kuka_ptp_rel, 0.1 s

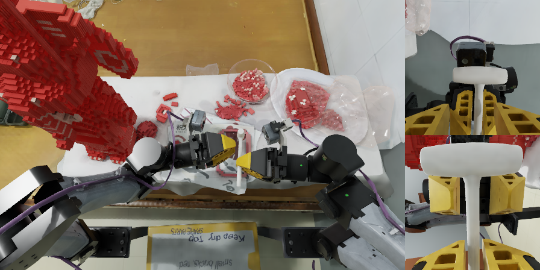R joints 27 55 22 20 -55 79, 179 -74 222, 12 99 -12, 0 -12 -99, 10. L joints -47 97 31 73 33 -97, 217 -50 213, 16 -98 10, 4 10 99, 35. Camera 61 15 747, 33 0 -94, 0 -100 0

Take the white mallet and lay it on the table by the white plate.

R: PTP_REL {A1 -2.30, A2 0.80, A3 2.36, A4 -9.32, A5 -0.37, A6 -10.57}
R: GRIP(0.0)
L: PTP_REL {A1 -0.67, A2 -7.36, A3 -3.14, A4 -7.22, A5 1.25, A6 2.76}
L: GRIP(35.5)
